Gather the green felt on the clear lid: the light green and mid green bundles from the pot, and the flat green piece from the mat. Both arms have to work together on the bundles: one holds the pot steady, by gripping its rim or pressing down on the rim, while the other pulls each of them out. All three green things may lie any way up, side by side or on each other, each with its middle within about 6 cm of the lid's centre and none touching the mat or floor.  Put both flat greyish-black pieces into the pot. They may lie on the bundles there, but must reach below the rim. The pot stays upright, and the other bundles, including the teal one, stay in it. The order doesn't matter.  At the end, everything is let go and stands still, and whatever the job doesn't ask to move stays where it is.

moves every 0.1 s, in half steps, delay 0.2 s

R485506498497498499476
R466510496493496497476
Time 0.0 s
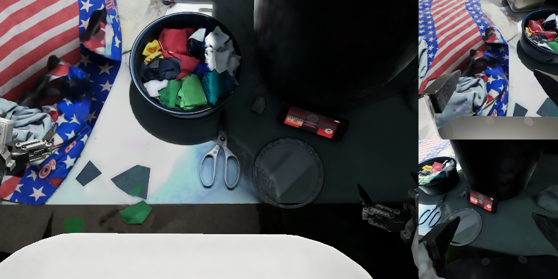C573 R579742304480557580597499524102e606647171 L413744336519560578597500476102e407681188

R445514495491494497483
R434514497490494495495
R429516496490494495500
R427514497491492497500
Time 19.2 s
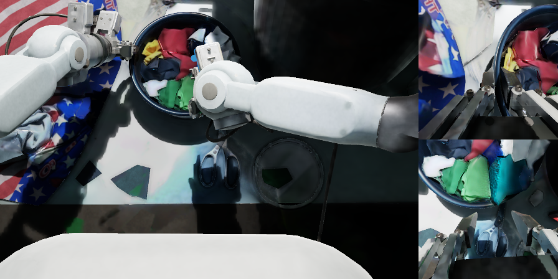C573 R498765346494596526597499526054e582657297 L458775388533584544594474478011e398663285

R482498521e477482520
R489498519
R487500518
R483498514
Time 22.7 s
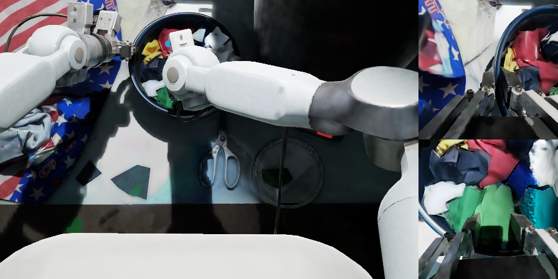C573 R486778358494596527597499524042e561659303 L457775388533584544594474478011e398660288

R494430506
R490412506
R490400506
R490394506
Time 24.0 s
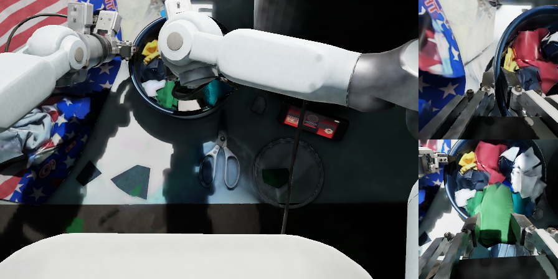C573 R487750358495596526597499524042e572647307 L458775388533584544594474478011e398660288

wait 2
R512500490
R525500479500498500490
R538502466500494500490
R544502458500494500490
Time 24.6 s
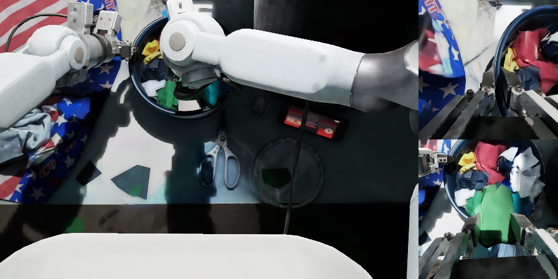C573 R489749356494596527597499524042e575646306 L458775388533584544594474478011e398660288

R548502453500494500490
R547502451500492500490e552478485
R545504448498492501490e550476485
R546500454499492498490
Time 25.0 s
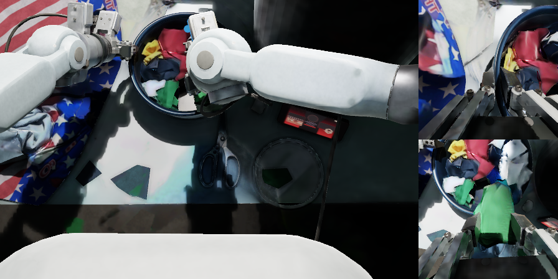C573 R498749349493596527596499527042e584645302 L458775388533584544594474478011e398660288

R546504454
R545508452500494500490
R545516452
R546524449
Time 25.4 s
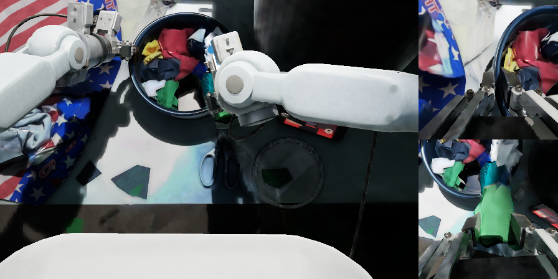C573 R508749341493596527595499531042e594641298 L458775388533584544594474478011e398660288

R542530451
R542534451
R542538454
R542538451
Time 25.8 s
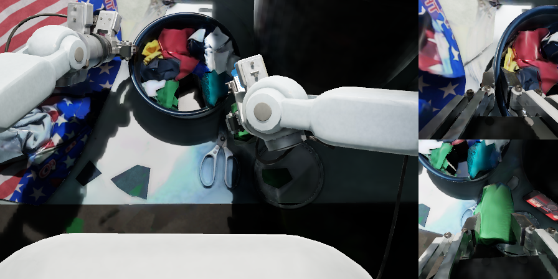C573 R518754332492596527595499532042e604641291 L458775388533584544594474478011e398660288

R544538453
R541538452
R542538454
R541540452
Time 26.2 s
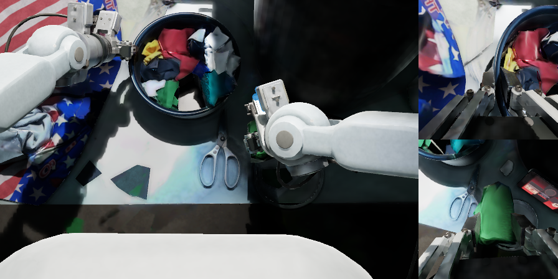C573 R527761324492596527595499532042e610642285 L458775388533584544594474478011e398660288

R527526468
R519526474
R518528479
R525536472
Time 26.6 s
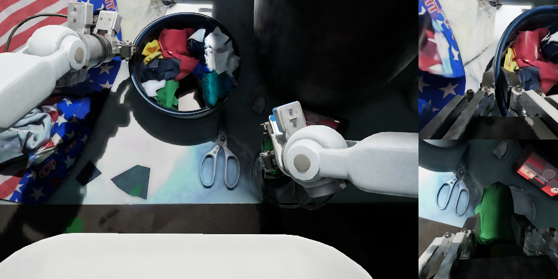C573 R533766319492596526595499532042e613643281 L458775388533584544594474478011e398660288

R517522482
R510520489
R506522494
R507526493e501518490
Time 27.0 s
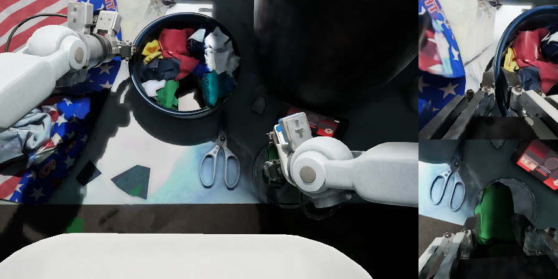C573 R536771316492596526595499532042e614644279 L458775388533584544594474478011e398660288

R503522493e501516490
R503520493
R504518495
R504518495
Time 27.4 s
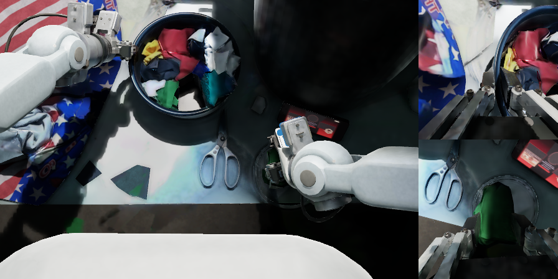C573 R537775315492596526595499532042e614646278 L458775388533584544594474478011e398660288

R503516493
R501510494500498500520
R500504496500498500520
R501504497500500500518
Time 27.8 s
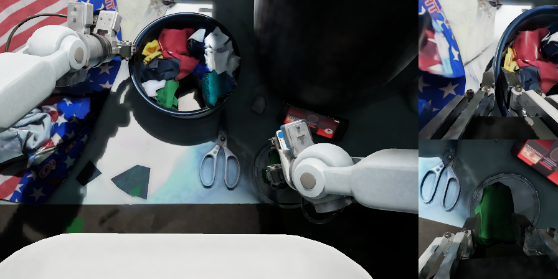C573 R537777314492596526595499532043e613647278 L458775388533584544594474478011e398660288

R501504497500500500506
R502504496
R501502497
hold
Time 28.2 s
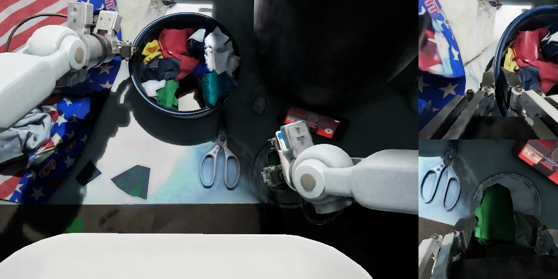C573 R537777314492596526595499533061e614647278 L458775388533584544594474478011e398660288

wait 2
R503474493
R506450487
R483430496498502501485
R462422510498504504485
R442446535500504504489
R438476544500506504500e470526524
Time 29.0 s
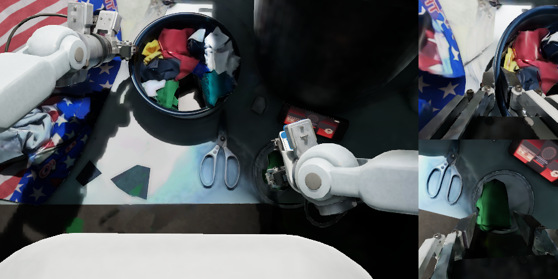C573 R537768312493597525595499531053e616644277 L458775388533584544594474478011e398660288

R439494546500506504500e461536525
R445502545499508503500
R444502543498508501500
R445500547499508503500
